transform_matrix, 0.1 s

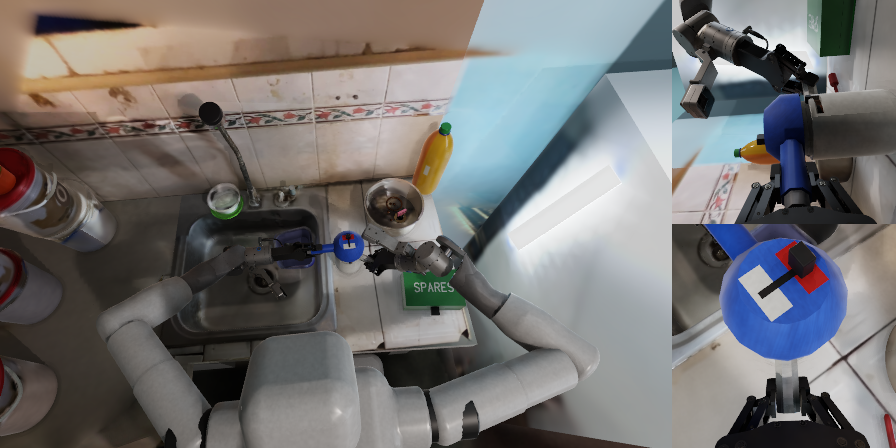R 401 -156 254, 33 52 -79, 84 -54 -1, 20. L 435 -9 291, 4 -100 0, 0 0 -100, 24. Camera 42 -45 1238, 45 -2 -89, -8 -100 -2
right matrix: 0.429 0.842 0.328 0.401 0.661 -0.540 0.521 -0.156 0.616 -0.007 -0.788 0.254; gripper: 0.020
left matrix: -0.999 -0.002 0.041 0.435 -0.041 0.005 -0.999 -0.009 0.002 -1.000 -0.005 0.291; gripper: 0.024

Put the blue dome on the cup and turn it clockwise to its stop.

right matrix: 0.429 0.842 0.328 0.401 0.660 -0.540 0.523 -0.156 0.617 -0.008 -0.787 0.254; gripper: 0.000
left matrix: -0.999 -0.003 0.040 0.435 -0.040 0.004 -0.999 -0.009 0.003 -1.000 -0.005 0.286; gripper: 0.000
